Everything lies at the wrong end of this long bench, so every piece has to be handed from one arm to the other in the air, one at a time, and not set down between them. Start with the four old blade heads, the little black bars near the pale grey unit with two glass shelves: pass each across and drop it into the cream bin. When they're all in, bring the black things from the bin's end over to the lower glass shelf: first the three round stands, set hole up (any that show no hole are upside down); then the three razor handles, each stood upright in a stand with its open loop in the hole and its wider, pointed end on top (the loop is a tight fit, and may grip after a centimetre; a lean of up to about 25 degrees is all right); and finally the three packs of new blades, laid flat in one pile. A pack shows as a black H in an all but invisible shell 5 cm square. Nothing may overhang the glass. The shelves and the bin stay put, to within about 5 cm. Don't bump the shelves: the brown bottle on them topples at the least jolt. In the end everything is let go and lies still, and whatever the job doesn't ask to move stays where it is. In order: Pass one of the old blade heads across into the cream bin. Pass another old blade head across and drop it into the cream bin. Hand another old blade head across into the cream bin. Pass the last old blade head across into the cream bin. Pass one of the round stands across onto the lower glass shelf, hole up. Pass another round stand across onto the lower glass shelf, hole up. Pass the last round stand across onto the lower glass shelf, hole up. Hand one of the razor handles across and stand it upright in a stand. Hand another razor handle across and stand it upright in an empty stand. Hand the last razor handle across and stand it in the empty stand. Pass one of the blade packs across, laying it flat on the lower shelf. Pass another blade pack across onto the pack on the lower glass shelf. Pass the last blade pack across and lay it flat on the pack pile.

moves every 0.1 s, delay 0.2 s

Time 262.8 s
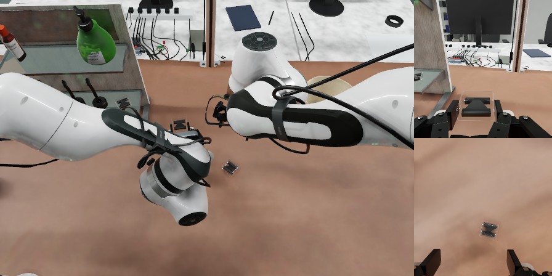C558 R525676362495600504588506453088e600564275 L477682377482527595598501518052e401583307

R506535494499507499500 L447491513503490500490
R502537496499507500500 L448491513503490501490
R498539497499507500500 L448492513504490501490
R496541497499507500500 L449492513504490501490
R495541496499507500500 L449494514503491500490
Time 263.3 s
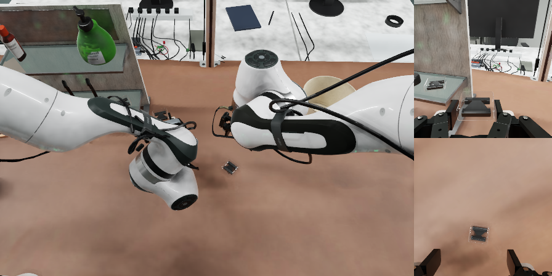C558 R529686360498600503585503447088e599565276 L461680384470525592595501531052e396580307

R494541495498507501500 L450494515503491500490
R494540495498507501500 L450495516503492500490
R493540495498507502500 L451496517503492500490
R493539495498507502500 L453497518502493500490
R492539495498507502500 L455499519502494500490
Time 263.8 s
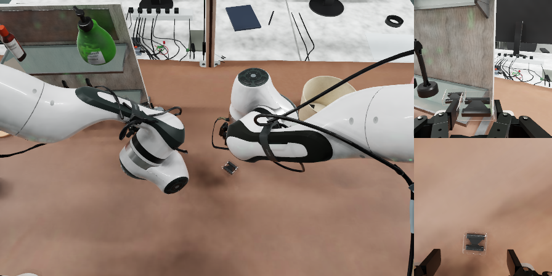C558 R530699359502600502582500442088e594570279 L445678393459523588591501542052e391579307

R492538495498506502500 L458500521502495500490
R492535496498506503500 L464501521502496500490
R491529497498505503500 L473502519
R491524498498505503500 L480504517501499499490
R490520499498505503500 L486507515
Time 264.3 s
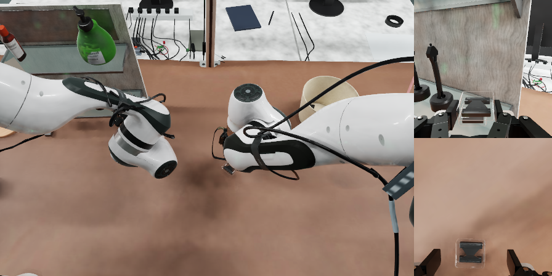C558 R530711357503600502579498439088e589575282 L430678400450521584586501550052e387578308

R490517500498505504500 L488508513501501499490
R490515500498504504500 L490509512
R491514499498504504500 L492510510501501499490
R491512499498504504500 L495510508
R491511499498504504500 L497512507
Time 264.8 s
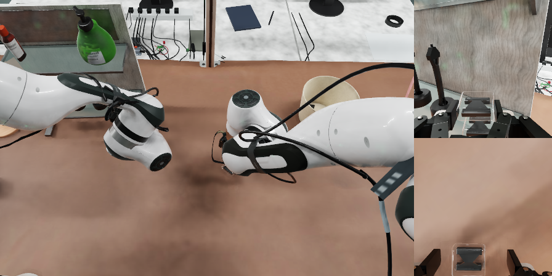C558 R530716357504600501578498438088e587577284 L424679404448520583585501552052e385579309

R491512500498504504500 L499515506
R491513500498504504500 L499518506
R491513500498504504500 L499519505
R491512500498504504500 L500517505
R491510500498504504500 L501514505
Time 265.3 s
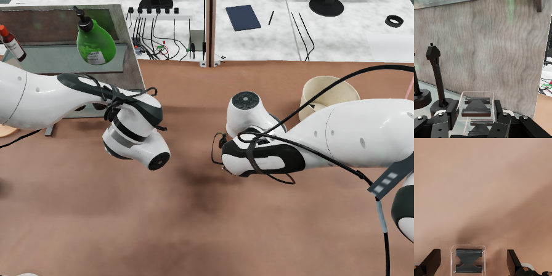C558 R530718357504600501578498438088e587578284 L423680405448520583585501553052e385579309

R492508500498503504500 L502511505
R492507499498503504500 L502510504
R494507500498503503500 L502509504
R495506500499502502500 L500509503
R495505500499502502500 L499508503
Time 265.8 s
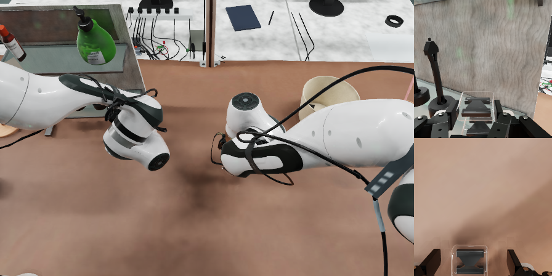C558 R529719357503600500577498437088e586579285 L423682406449520584585501552052e385580310

R495505500499502502500 L499507503
R495504499499502502500 L499506502
R495504499499502502500 L499506502
R495504499499502502500 L499506502
R495504499499502502500 L499506502
R495505499499502502500 L499506502
R496504500 L499506502
R498504500 L499505501
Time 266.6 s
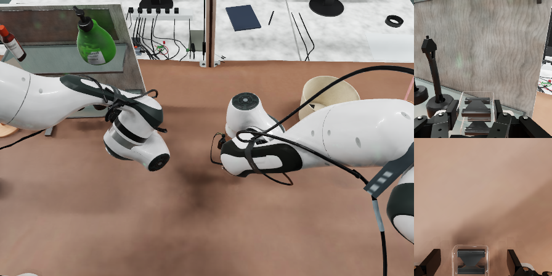C558 R529719357502600500577499436088e586579285 L423682406449520584586500552052e385581311

R499503501 L499502500
R499502500
L501498499
L501497499
L501497499
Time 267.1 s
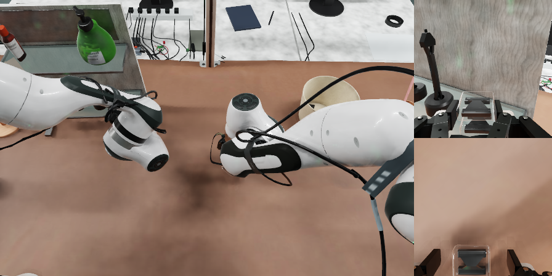C558 R528720357501600500577499436088e586580286 L422684407450520584586500551052e384582312

L501497499
L501497499
L501498499
L501498499
L501498499
L500498499
L500498499
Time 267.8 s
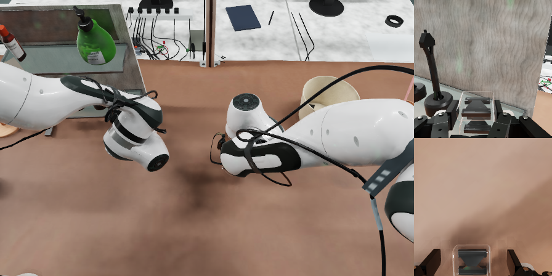C558 R528721357501600500576499435088e586580286 L423684407450520584586500551052e384582312

hold
hold
hold
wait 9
R499500501500499500471 L501503500
R497501501500498501471 L503507500
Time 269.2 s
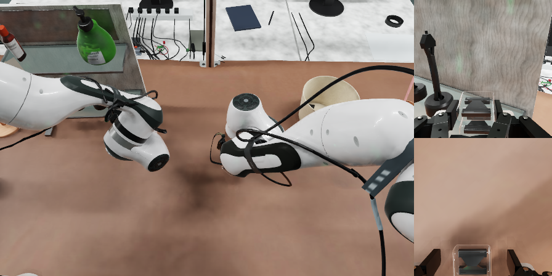C558 R528721357501600500576499435088e586580286 L423684407449520584586500552052e384582312

R498501501500498501460 L503507500
R498501501500499500460 L503505500
R499501501500499500460 L503503501501500500533
R500501501500499500460 L503500501501499500533
R500499501500498500460 L503499501501499500533
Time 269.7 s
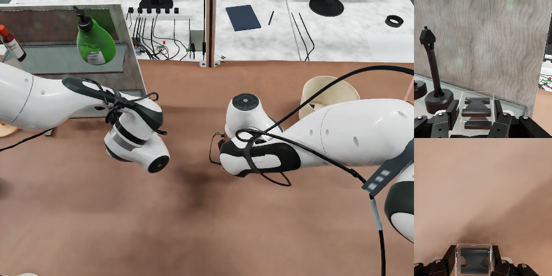C558 R527720357500600500576500435052e586580286 L423685406450520584586500551052e384583313

R501496501500498500460 L503499501501500500524
R500493501 L507498496501500500512
R501490500500496500490 L510496490
R501485500499495500490 L517493479
R502482499499494500490 L522490469e510494493
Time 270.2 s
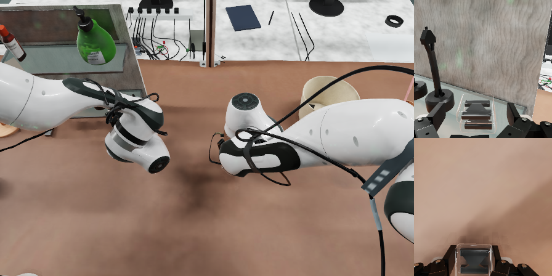C558 R527720358500600500576500435052e586580286 L423685406449520584586500552084e384584313

R502477498499493499490 L526489461e512491491
R502473497499492499490 L528489457500501500500
R501470497498491499490 L531491458500503500500
R501468497499490498490 L532492459500504500500
R500468498499489498490 L533492462500505500500
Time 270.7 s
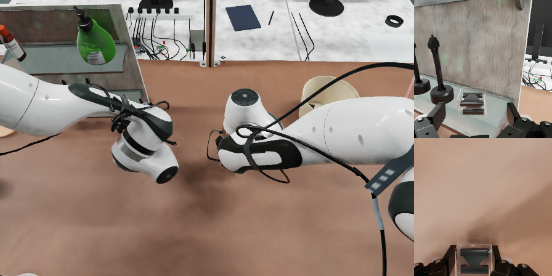C558 R525716359498600501579502439052e587579285 L433682397451520585587500550084e386583312

R500469499499488498490 L534492464500507500500
R500471500500487497490 L534492466500507500500
R500473501500487497490 L534491466501508500500
R500474502500487496490 L534490467501508501500
R500474503500487496490 L535490467501508501500
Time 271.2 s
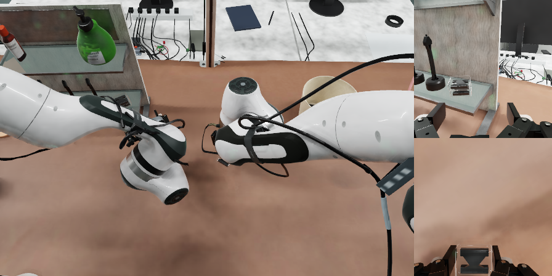C558 R521708359497600500584502446052e589576284 L446681386459521589591500542084e391582310

R500474503500487496490 L536490467501509501500
R500474504501487496490 L536490468501509501500
R501473504501487496490 L536490468501509501500
R501473504501487496490 L536490469501509502500
R501473504501487496490 L537490469501510502500
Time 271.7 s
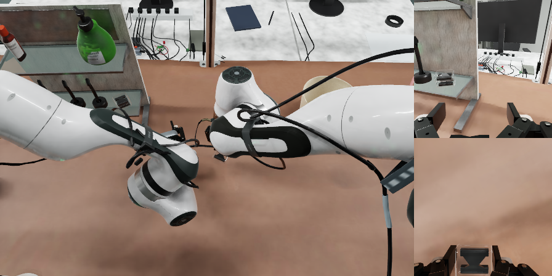C558 R517700360497600499591502458052e590575284 L462679374471522593595499530084e396581308

R501473504501487497490 L538490469501510502500
R501474504501487496490 L538491470501511502500
R502474504501487496490 L539491471502511503500
R502474504501487496490 L540492471502511503500
R501475505501487496490 L541493471501511503500
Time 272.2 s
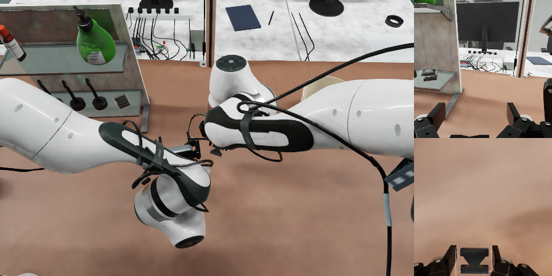C558 R512692361497600499595503470052e590575283 L477677363482522596598498519084e402581305

R502476505501488496490 L542494471501511502500
R503477505501489496490 L543494472501511502500
R504480505502490496490 L543496474500510502500
R506483505502491496490 L540498477500509502500
R507487504502492495490 L535501481499507502500
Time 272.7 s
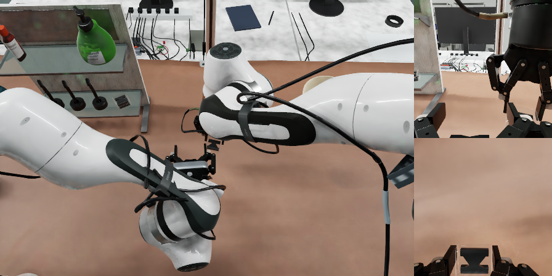C558 R509685362496600498598503481052e590575284 L491674353495520598600498505084e406581302

R508489503501493495490 L532504488499506502500
R509491503501494495490 L529506494498506502500
R509492504502495496490 L526508499498505502500
R509493504502495496490 L523509501498505502500
R510494504502496496490 L520508501498504502500
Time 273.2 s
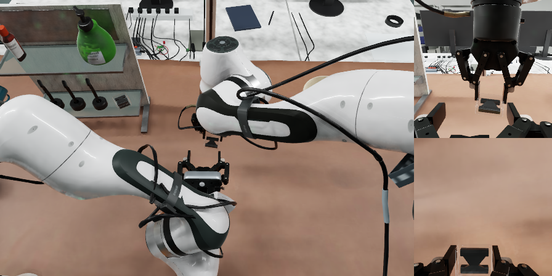C558 R507681362496600498599503486052e590575284 L501672347503519598600499497084e410582300

R510494504502496496490 L517509502499503502500
R510493504502496496490 L514509505499503502500
R509493504502495495490 L512509507499502502500
R509492504501495495490 L511509508
R509493503501496495490 L510508505
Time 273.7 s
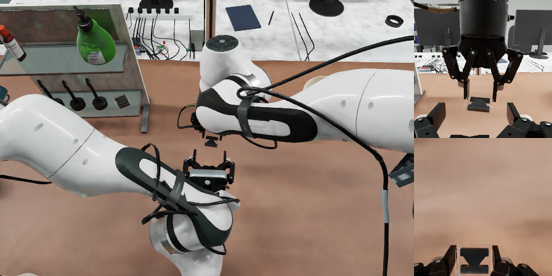C558 R507681363496600498599504487052e590575284 L505673348506520598600499494084e411584301

R510495504501496496490 L510507502
R510497504502497496490 L509507500
R510498504502497496490 L509507499499502502500
R510498504502497496490 L507505499
R510498504502497496490 L505503499
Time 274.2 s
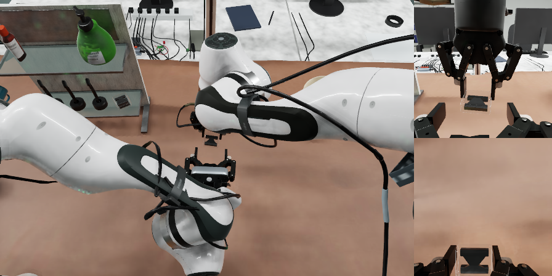C558 R507680362496600498599503489052e590575284 L506674350506520598600499494084e411584302

R510498504502497496490 L503502499
R510498504502497496490 L502501500
R510498504502497496490 L502501500
R509498502501497496490 L502502500
R506497501500498497490 L502502500
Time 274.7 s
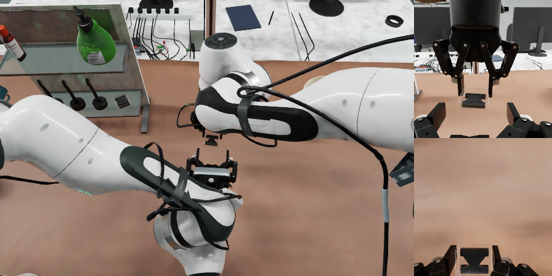C558 R507680363497600499599502490051e591575284 L507674350507521598600500493084e412585301

R503497500 L502502500
R502497500 L502502500
R501498500 L502502500
hold
hold
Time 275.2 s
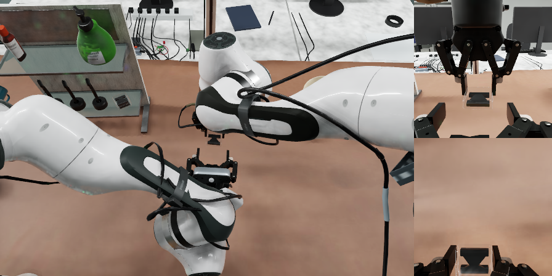C558 R509679363500600499600500491051e591575284 L508675350507521598600500493084e412585301

hold
hold
hold
hold
hold
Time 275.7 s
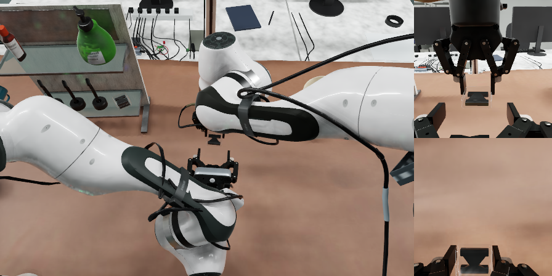C558 R509679363500600499600500491051e591575284 L508675350507521598600500493084e413585301

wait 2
L499502506
L499504513
L500505517
L501505518
L502504516
L502504513
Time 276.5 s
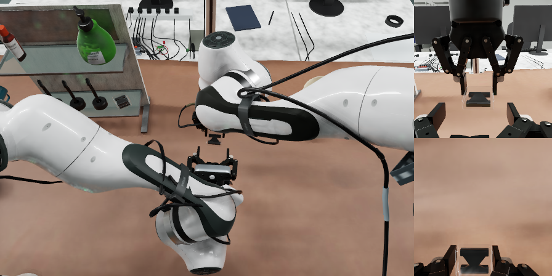C558 R509679363501600499600499492051e591575284 L508676352506521598600501493084e412585301

L502504511
L502503511500502499500
L501503511
L501503510
L500502508
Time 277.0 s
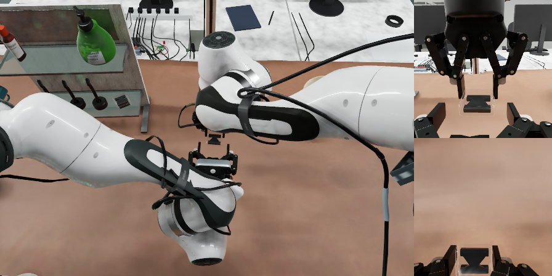C558 R509679363501600499600499492051e591575284 L508677357506521598600501493084e412586303

L500501505
L500501503
L500500503
L500500503
L500500503
L500500503
L500500503
L499501502
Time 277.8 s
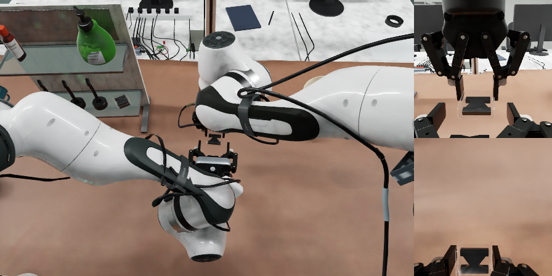C558 R509679363501600499600499492051e591575284 L508678358507521598600501493084e412587303

hold
hold
L500500497
L501499497
L500499497
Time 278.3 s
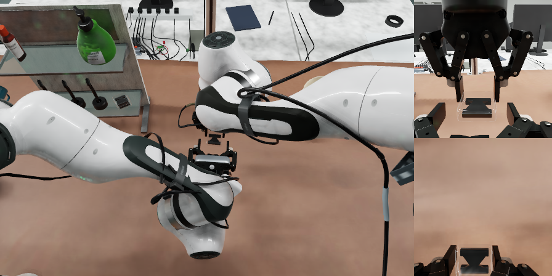C558 R509679363501600499600499492051e591575284 L508678360507521598600500492084e412587304

L499499499500500500460
L498500500500500500460
L498500500500500500460
L498500500500500500460
L499500499500500500460
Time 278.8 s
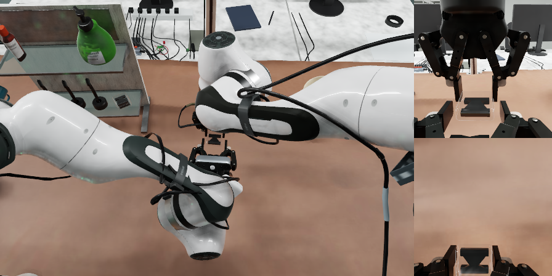C558 R509679363501600499600499492051e591575284 L509678359508521597600500492067e411587304

L499500499500500500460
R499500500500500501537 L499500499500500500460
R499499499500500501537
R499499500500500501537
R499499500500500501529
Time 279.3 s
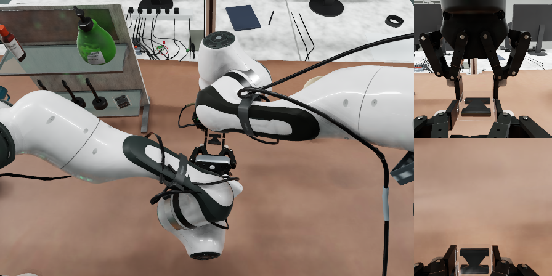C558 R509679363501600499600499492055e591575284 L509678359508521597600500492052e411587304

R500491500500500501516
R500483500
R505469500
R510457499
R511461499
